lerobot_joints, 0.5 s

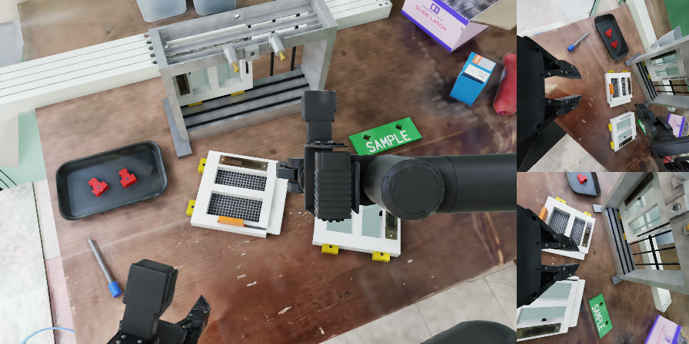R joints -56 -50 77 -122 -119 -1 -80, 465 -142 91, 53 -6 -85, -27 -96 -10, 32. L joints -93 77 -114 -153 107 30 50, 293 120 134, 47 -33 -82, -57 -82 0, 43. Camera 155 50 783, 42 -15 -89, -34 -94 0
{"right_j1.pos": -56.0, "right_j2.pos": -49.9, "right_j3.pos": 77.5, "right_j4.pos": -121.6, "right_j5.pos": -118.8, "right_j6.pos": -1.4, "right_j7.pos": -80.5, "right_grip.pos": 29, "left_j1.pos": -92.7, "left_j2.pos": 76.7, "left_j3.pos": -113.8, "left_j4.pos": -153.0, "left_j5.pos": 106.7, "left_j6.pos": 29.6, "left_j7.pos": 50.4, "left_grip.pos": 40}

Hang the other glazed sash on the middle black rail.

{"right_j1.pos": -57.1, "right_j2.pos": -58.4, "right_j3.pos": 71.6, "right_j4.pos": -118.6, "right_j5.pos": -146.2, "right_j6.pos": 6.8, "right_j7.pos": -80.4, "right_grip.pos": 30, "left_j1.pos": -92.7, "left_j2.pos": 76.7, "left_j3.pos": -113.8, "left_j4.pos": -153.0, "left_j5.pos": 106.7, "left_j6.pos": 29.6, "left_j7.pos": 50.4, "left_grip.pos": 41}
